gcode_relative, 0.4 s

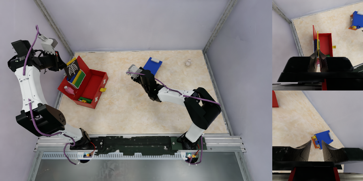R 414 -30 147, 88 36 -31, 48 -68 55, 40. L 385 404 284, 75 -29 -59, -31 -95 7, 4. Camera -107 -19 862, 48 3 -88, 0 -100 -3

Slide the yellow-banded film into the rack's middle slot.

T1 G91 G1 X-11.1 Y13.1 Z-30.2 A-21.4 B-11.7 C-0.7 S39.8
T2 G91 G1 X-0.5 Y0.0 Z0.0 A0.0 B0.0 C0.0 S0.0
